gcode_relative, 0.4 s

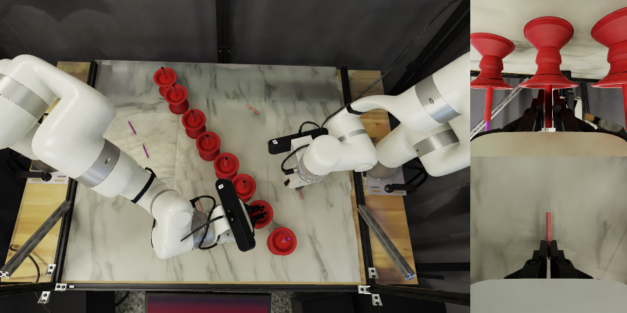R -92 -252 32, 0 -1 -100, -27 96 -1, 4. L -192 -124 97, 33 -82 -47, 93 37 0, 11. Camera -341 -27 947, 35 -3 -94, 1 -100 3

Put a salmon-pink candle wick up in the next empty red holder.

T1 G91 G1 X-0.8 Y0.8 Z31.6 A0.1 B0.0 C0.0 S0.7
T2 G91 G1 X0.0 Y0.0 Z0.0 A0.0 B0.0 C0.0 S7.8
